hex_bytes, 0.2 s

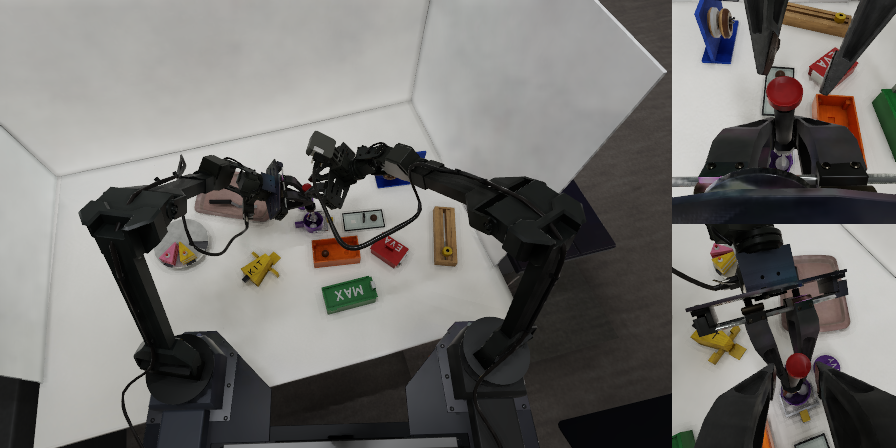R -61 738 490, -74 66 15, 21 2 98, 30. L -76 793 493, 79 61 7, 14 -7 -99, 13. Camera 942, -1 88 47, 100 1 0

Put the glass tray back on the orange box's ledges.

6C783C80785673477A8E07BD7B87C982A7D46D5FEE
